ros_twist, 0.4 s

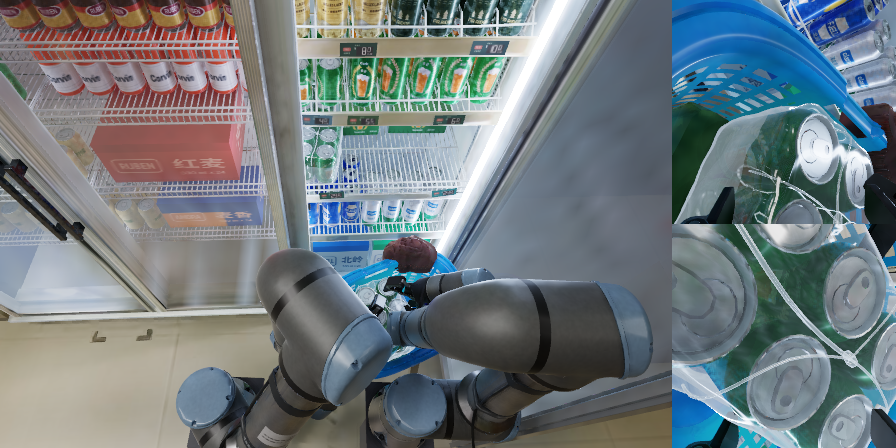R 312 -219 -83, 24 47 -85, 28 80 52, 88. L 266 -141 -72, 71 -19 -68, 54 -46 70, 87. Camera -135 -36 984, 54 0 -84, 3 -100 2

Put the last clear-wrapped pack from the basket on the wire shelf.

right_twist: {linear: {x: -0.001, y: -0.001, z: 0.000}, angular: {x: 0.00, y: 0.00, z: 0.00}}
right_gripper: {position: 0.088}
left_twist: {linear: {x: -0.001, y: 0.003, z: 0.001}, angular: {x: 0.01, y: 0.00, z: 0.00}}
left_gripper: {position: 0.088}
